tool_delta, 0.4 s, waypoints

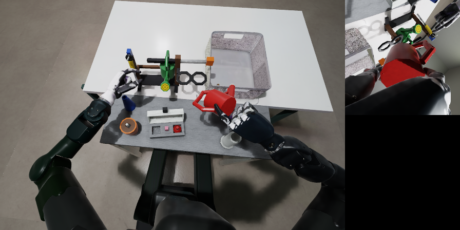R 159 430 194, -46 41 79, -79 -59 -16, 69, tips -15 66 176, -16 149 183, -23 96 122, -42 99 120, -60 102 115. L -132 503 363, 97 -3 26, -26 5 97, 34, tips -4 95 169, -6 148 179, 4 105 117, 24 109 118, 42 111 116. Camera 717, -1 93 36, 100 1 0

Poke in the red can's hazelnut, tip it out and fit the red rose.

R500500500500500500455i500500500 L535561450463507497508t500500500i500499500
